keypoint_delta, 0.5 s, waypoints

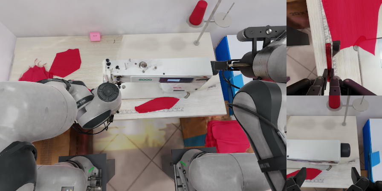R 318 527 288, -4 88 47, 100 1 7, 89. L -129 871 195, -10 99 4, 9 -3 100, 9. Camera 926, 3 95 31, 100 -4 0

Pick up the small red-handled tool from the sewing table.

R500500500 L527529501504500491505500508
